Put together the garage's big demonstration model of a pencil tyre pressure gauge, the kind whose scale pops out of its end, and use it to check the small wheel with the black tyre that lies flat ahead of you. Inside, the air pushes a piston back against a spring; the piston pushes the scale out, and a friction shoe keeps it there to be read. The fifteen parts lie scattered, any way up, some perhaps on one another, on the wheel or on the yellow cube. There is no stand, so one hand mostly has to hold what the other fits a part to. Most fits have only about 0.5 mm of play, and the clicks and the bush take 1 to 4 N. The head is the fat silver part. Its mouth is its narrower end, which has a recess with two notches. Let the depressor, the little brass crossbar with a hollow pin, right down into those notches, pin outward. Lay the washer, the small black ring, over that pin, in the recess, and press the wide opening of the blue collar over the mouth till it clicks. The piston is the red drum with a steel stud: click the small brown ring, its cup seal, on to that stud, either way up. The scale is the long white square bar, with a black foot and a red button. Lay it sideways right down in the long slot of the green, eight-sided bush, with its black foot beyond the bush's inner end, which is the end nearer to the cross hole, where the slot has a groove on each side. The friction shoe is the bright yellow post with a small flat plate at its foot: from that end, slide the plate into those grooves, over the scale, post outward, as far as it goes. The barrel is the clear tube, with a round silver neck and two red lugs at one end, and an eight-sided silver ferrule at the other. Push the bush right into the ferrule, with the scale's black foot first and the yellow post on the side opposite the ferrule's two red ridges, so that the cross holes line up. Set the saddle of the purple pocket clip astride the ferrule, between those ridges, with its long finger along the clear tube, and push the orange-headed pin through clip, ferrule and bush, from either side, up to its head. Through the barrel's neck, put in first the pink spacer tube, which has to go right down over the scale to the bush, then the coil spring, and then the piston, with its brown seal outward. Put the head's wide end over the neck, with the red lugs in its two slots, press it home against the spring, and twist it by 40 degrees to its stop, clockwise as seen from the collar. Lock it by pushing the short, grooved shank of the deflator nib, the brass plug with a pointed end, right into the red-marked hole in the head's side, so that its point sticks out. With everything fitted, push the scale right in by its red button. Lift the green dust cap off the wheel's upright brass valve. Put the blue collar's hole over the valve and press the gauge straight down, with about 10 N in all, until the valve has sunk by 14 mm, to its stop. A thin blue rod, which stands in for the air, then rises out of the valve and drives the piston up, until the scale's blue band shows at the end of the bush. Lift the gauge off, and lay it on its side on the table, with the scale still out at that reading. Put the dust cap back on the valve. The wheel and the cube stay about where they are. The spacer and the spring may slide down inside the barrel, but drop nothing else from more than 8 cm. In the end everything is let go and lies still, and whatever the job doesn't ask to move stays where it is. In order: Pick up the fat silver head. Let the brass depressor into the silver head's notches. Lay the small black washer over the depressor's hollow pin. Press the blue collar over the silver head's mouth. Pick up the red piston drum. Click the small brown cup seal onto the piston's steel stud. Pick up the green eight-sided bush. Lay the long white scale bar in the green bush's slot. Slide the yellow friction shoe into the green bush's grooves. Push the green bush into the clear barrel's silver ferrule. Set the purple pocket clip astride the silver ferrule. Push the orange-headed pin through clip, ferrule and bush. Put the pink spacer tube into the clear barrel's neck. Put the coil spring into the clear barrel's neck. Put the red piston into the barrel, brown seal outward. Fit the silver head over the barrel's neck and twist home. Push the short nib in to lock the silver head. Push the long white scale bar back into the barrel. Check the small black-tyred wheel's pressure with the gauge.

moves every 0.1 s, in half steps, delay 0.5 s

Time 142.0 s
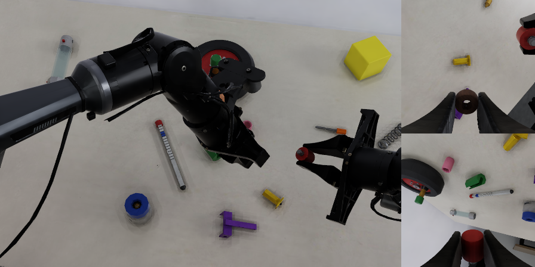C561 R542640318436562546464530411021 L524638317553584493562455436021

L526508496
L518506495
L516504496
L516502496
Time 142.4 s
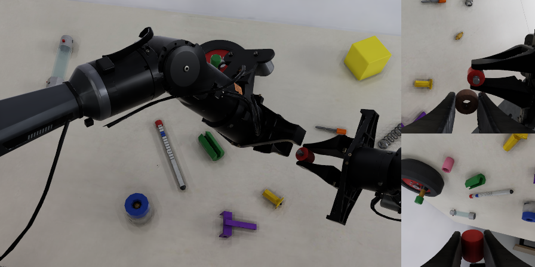C561 R542640318436562546464530411021 L534631318567574499564441451021

L516502496
L512502496
L506502497
hold
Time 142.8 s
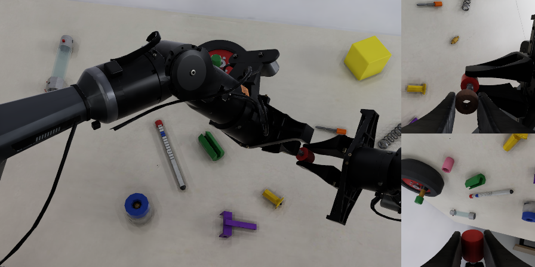C561 R542640318436562546464530411021 L536632318567574499565440452021

hold
hold
hold
L502506500
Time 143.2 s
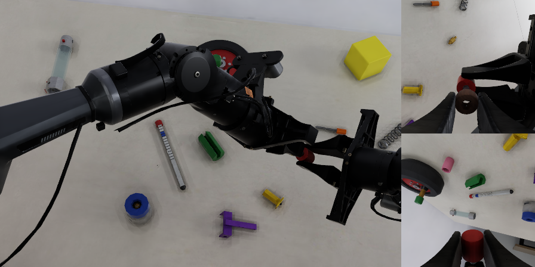C561 R542640318436562546465530411021 L537632317568573498564440453021

L506512497
L508516497500500502490
L506514497
L502510500
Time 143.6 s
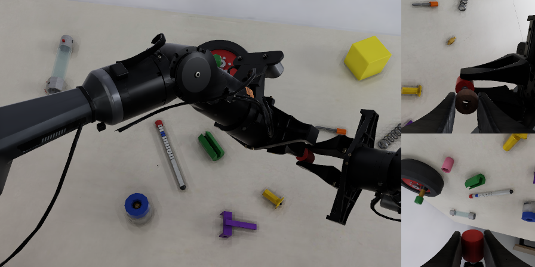C561 R542640318436562546464530411021 L537632317568573499564439453021

L500504502
hold
hold
hold
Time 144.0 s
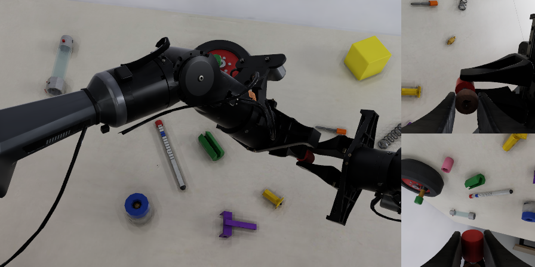C561 R542640318436562546464530411021 L538634317568573498564440452021

hold
L500500502502496502490
L504504501
L506506501
L508510501
L510512500
L508510501
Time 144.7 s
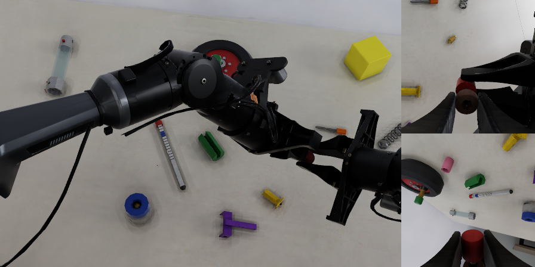C561 R542640318436562546464530411021 L539634317568573499564440452021

L504506501
L502502500
L500500500
hold
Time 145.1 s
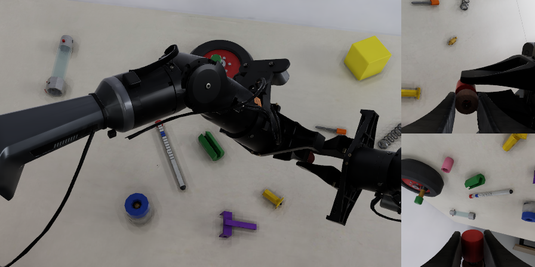C561 R542640318436562546464530411021 L540636317567574500565440453021

L502506500500502498490
L504514497
L504518499498502498490
L504522499
L504524497496502501490
L504526497
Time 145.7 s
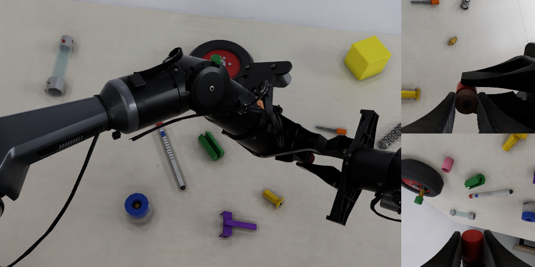C561 R542640318436562546465530411021 L540636317567574500565441453021

R498496500 L502524498494502501490
R496494503 L504528497494502501490
R496492501 L503532495494502501490
R494492501 L503530495494502501490
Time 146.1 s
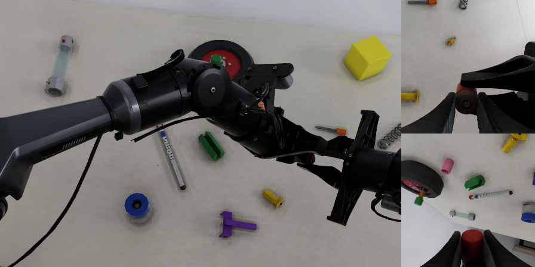C561 R543640318437562546465530411021 L541637317568573499564440452020

R494492501 L501528496
R494492499 L499528494494500503490
R494492499 L499528494494500503490
R492492499 L499528494495500505490
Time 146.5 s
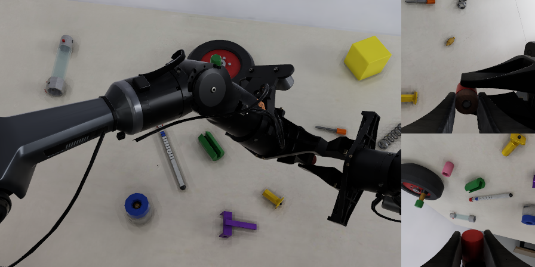C561 R543641318438563546464530411021 L542638317569572498563439452020

R494492499 L499528494495500505490
R494494499 L499528494495500505490
R494494499 L499528494495500505490
R494494499 L499528494495500505490
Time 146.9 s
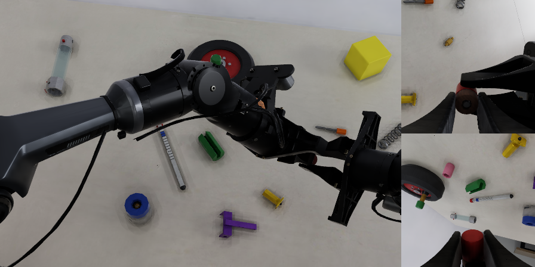C561 R544641318438563546464530412021 L542638317570572498562438451020

R494494499 L494516499496496503514
R494494499 L488504502496492503508
R494494499 L488506502496494503506
R511504504 L490504503
R515508506501504494490 L490500503
R513508504501504494490 L490500503
R513508504501504496490 L470480504
R513508504501504496490 L450458503
R511508504 L458462500
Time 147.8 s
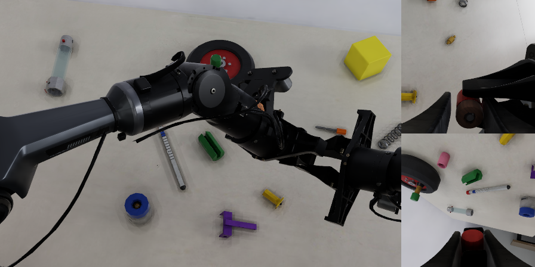C561 R541639317434560545465528411021 L542639317569572498563438454029

R511508504 L472474500
R509506503 L483492496
R504504501 L487502494
R502504500 L487502494
L489500496
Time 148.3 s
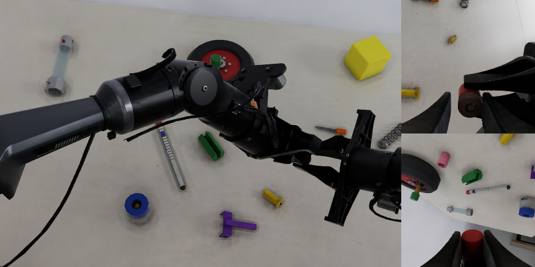C561 R541639317434560545466529411021 L539636317569572499564438454029

L491498497
L494498499
hold
hold
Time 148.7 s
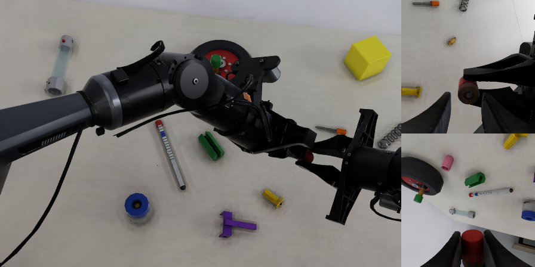C561 R542639318436561546465530411021 L537634317570572499564438454029

hold
hold
R501536482485488484490
R503574465471476468490
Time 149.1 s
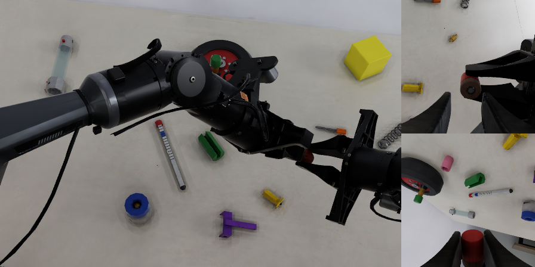C561 R542640318436561546465530411021 L536634317569573498564438454029

R514598456463468455490
R524602456462464449490
R537592464469462444490
R546586473473462441490
R554576486481462438490
R560570497485460438490
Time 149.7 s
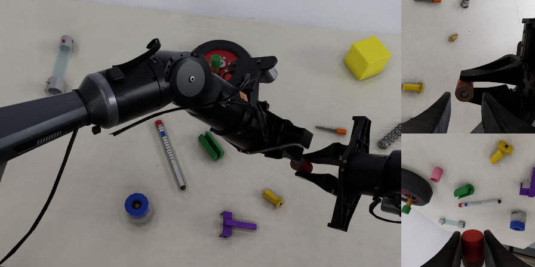C561 R542648313440574532478523405021 L536634317569573498564438454029

R563560513493460438490
R562552525497458438490
R549552529501466451490
R535554531505474463490
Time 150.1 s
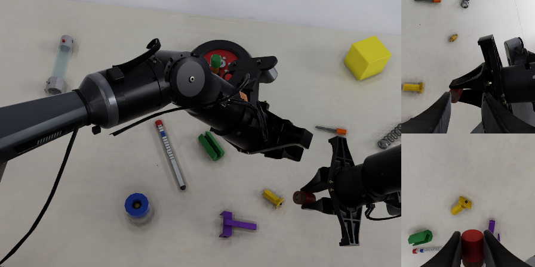C561 R549663307462592507504509401021 L536634317569573498564438454029

R520544523505484479490
R509534517504492489490
R503520510
R500512502
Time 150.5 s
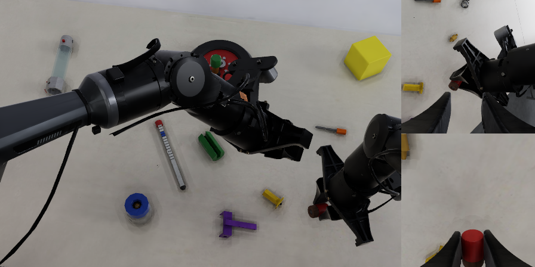C561 R558673308492600496529499404021 L536634317569573498564438454029

R498506500
R500506498
R500506498
R500506498
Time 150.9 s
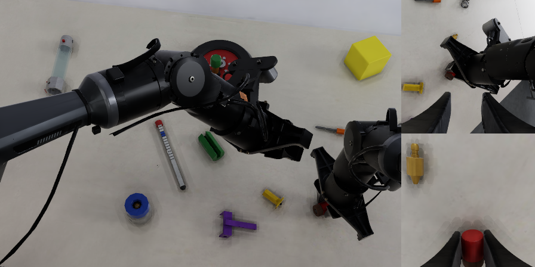C561 R560678311500600499534499406021 L536634317569573498564438454029

R500506498
R500506498
R500504498498500498514
R500506498498500498514
R500506498498498498511
hold
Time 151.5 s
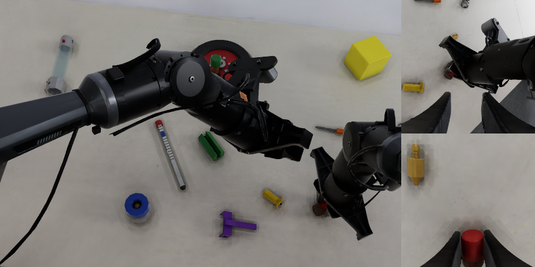C561 R560679311501600499534499406021 L536634317569573498564438454029

hold
hold
R498496502
R499494504
R501466504
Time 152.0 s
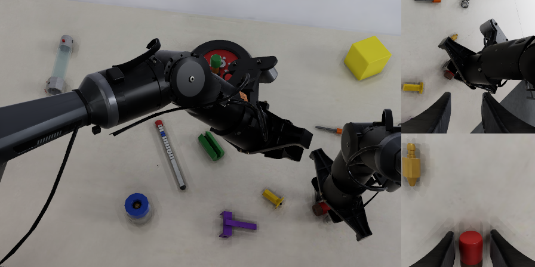C561 R560680310501600498535497406034 L536634317569573498564438454029

R501436504
R501442504
R500460502
R502480500
R500486502
R500486502
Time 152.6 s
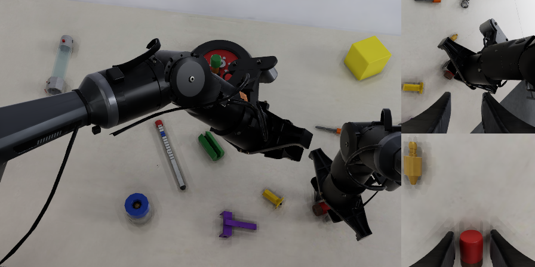C561 R560677311501600498535497406034 L536634317569573498564438454029

R500486502
R500488502
R500492502
hold
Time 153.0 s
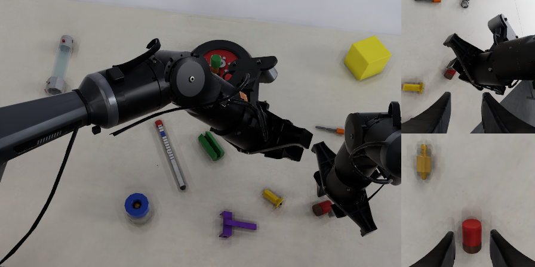C561 R560674311501600498535497406034 L536634317569573498564438454029

hold
hold
hold
R509492519515482492500 L506470499497500492500
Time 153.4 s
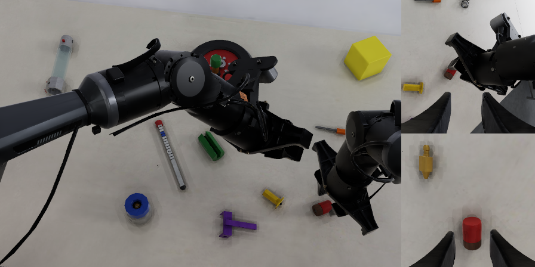C561 R560672311501600498535498406034 L536634317569573498564438454029

R520482537528462484500 L512438498496498484500
R518484550536446481500 L512434498495498482500
R508492555537438480500 L512440498496498484500
R492502554534434483500 L510464499497500490500
R480508554534434485500 L508480499497500494500
R463512552532432487505 L506488499
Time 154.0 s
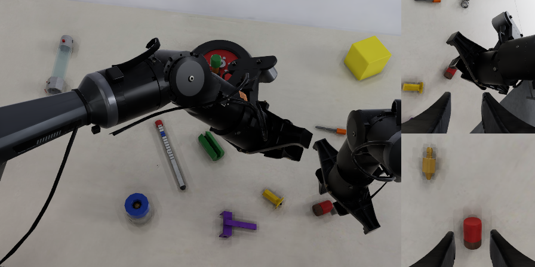C561 R561671312503600501539499408034 L536633317569572498563438454029

R453516550533432489505 L506490499
R438516546531430491500 L504490499
R430518543531430493500 L504490499
R418518536532430495500 L504490499
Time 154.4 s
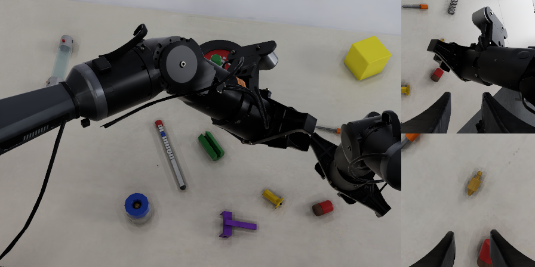C561 R562669321510597524570511429034 L537626317574568497560433456029

R411520529532432497500 L504492499
R402516523534432499500 L502496500
R395512518536432499500
R391506512538434500506
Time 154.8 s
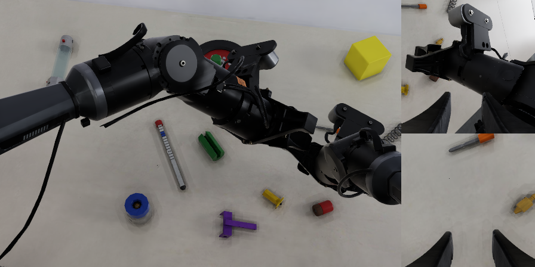C561 R554670329502590543591516462038 L537625316574567497559432457029

R390502506541438502506
R393496498545444505505
R393492490550446507500
R423500473555458500500
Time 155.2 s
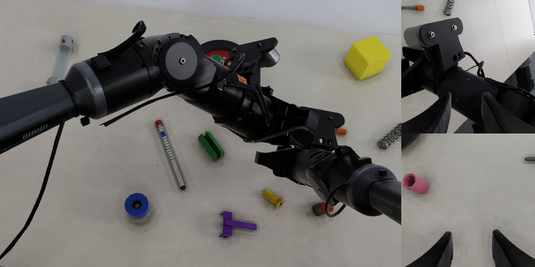C561 R541672333487583555598518496038 L538624317575566497559432457029

R454508460560470493500
R483508470544486493500
R500500488528498496500
R506496501512502500500
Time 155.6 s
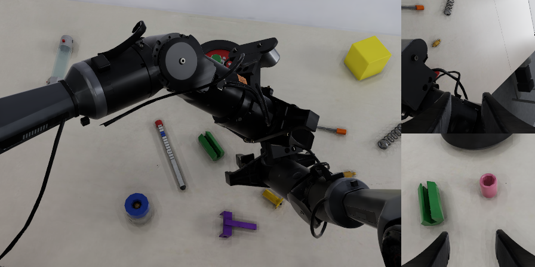C561 R521671333462567564591514539045 L538624316575566497559432457029

R508500501506502501500
R508504499
R506504497
R506504499
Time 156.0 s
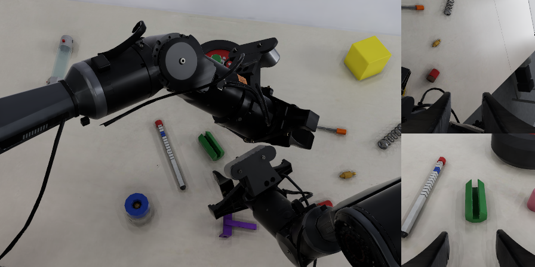C561 R514672328453552572584501554045 L538624316575566497559432457029

R504502499
R504502501
hold
hold
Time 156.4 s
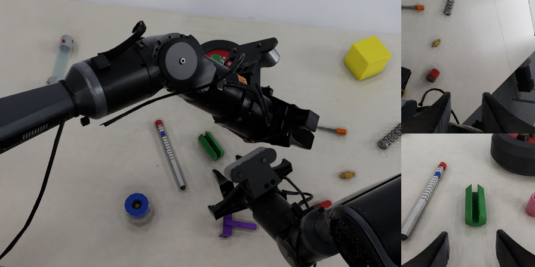C561 R514672328453550573584500554045 L538624316575566497559432457029

hold
R494508515
R486516528498502500500
R481518537
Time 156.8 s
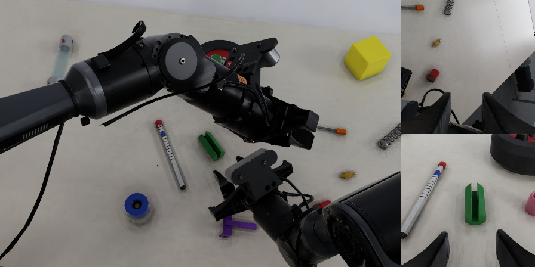C561 R514672328453549573584500554045 L538624316575566497559432457029

R481516535
R482516527
R485514520
R484512517
R484510515
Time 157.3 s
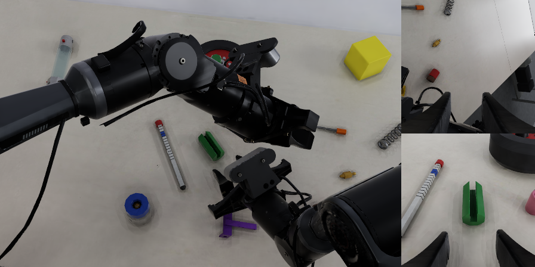C561 R514674331454549574585500553045 L538624316575566497559432457029

R484510515
R484510515
R486510512
R489506508498500500487
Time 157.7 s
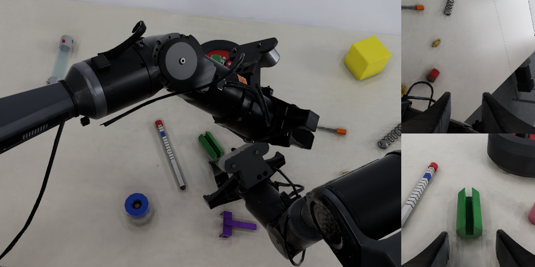C561 R512677335454549574585500553045 L538624316575566497559432457029

R490504503498500500487
R490502501498500500460
R490502501498500500466
R490502501498500500473
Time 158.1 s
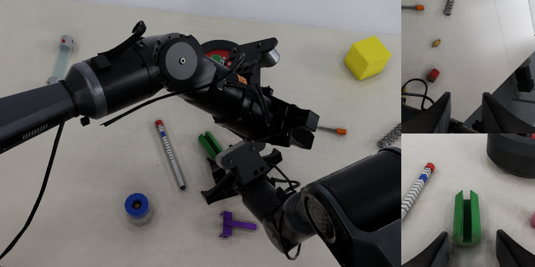C561 R511678338455549574585500552045 L538624316575566497559432457029

R492502501498500500473
R496502501498500500473
hold
hold
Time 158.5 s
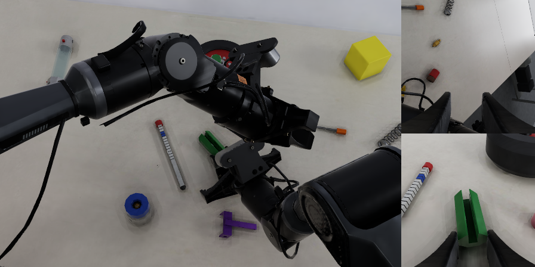C561 R511678338455549575586500552027 L538624316575566497559432457029

hold
hold
hold
hold
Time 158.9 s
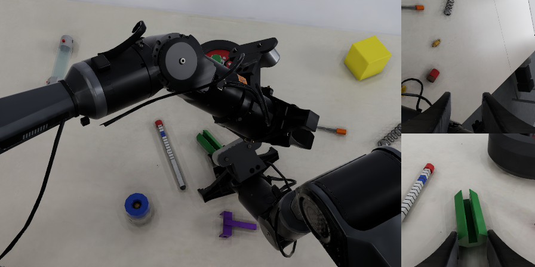C561 R510678338455550574586500552027 L538624316575566497559432457029

R500500498500498500518
R500500498500498500518
R500500498500500500515
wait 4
R500498502
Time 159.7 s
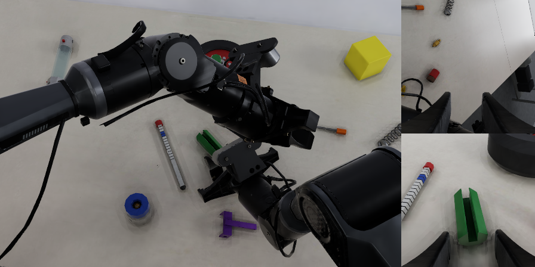C561 R510679338455550574586500552044 L538624316575566497559432457029

R502498502
R499500508500490502500
R496500513498480502500
R492500515498474502500
R496498513500482502488
R499502506500490500488
R501502504500496498461
R503500506500498498467
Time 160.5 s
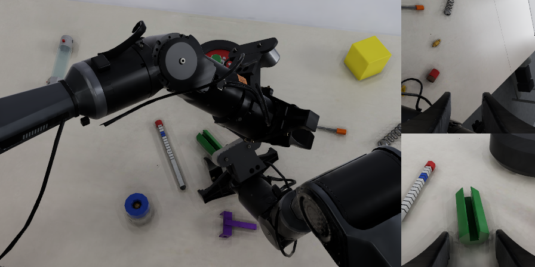C561 R510679338452550572583501555044 L538624316575566497559432457029

R503500506500498498473
R503500508500500500473
R503500506500500500473
R503500504
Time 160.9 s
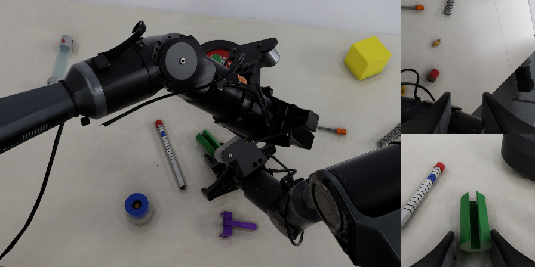C561 R509679339446550568579502561030 L538624316575566497559432457029

hold
hold
hold
hold
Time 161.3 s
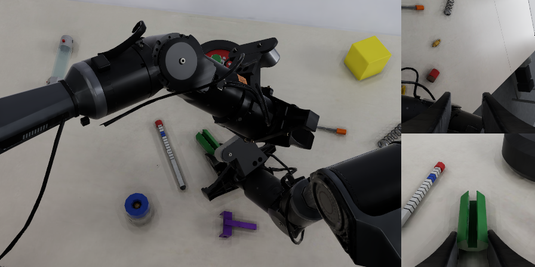C561 R509679340445550567578502562027 L538624316575566497559432457029

hold
R503468504500504502490
R505436509501506504490
R519414532500518516490 L492508489495498505500
R532406550500528528490 L485514478489496508500
R559428546491538534490 L459546472479486519500
R580448533481542535490 L437576469470476531500
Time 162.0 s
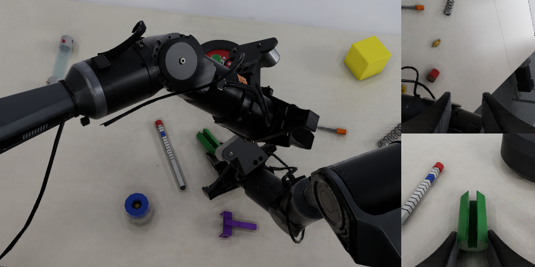C561 R509679340445550567578502562027 L538624316575566497559432457029

R597450516478542526490 L421600486467466539500
R604444503476538516490 L413610503470462543500
R591420499486528502490 L408604518476458544500
R579402498497520494490 L401598529480456543500
